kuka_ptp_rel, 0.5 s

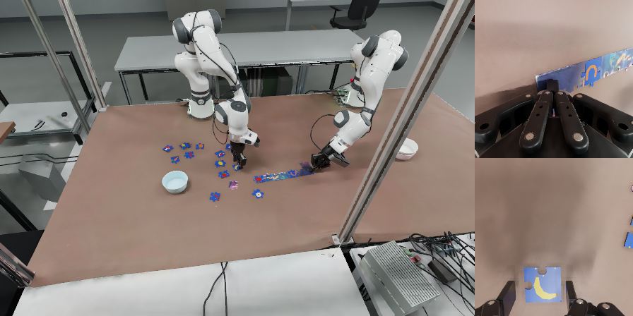R joints -3 27 19 -129 -18 153 -78, 509 -360 23, 0 0 -100, 95 31 0, 57. L joints -20 56 -22 -87 -29 157 -6, 588 7 16, 1 -57 -82, 1 -82 57, 0. Camera 1492 -486 987, -73 9 -68, 12 99 0

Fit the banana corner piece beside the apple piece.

R: PTP_REL {A1 0.54, A2 1.14, A3 -0.63, A4 0.24, A5 -0.67, A6 0.87, A7 0.57}
R: GRIP(57.1)
L: GRIP(0.0)
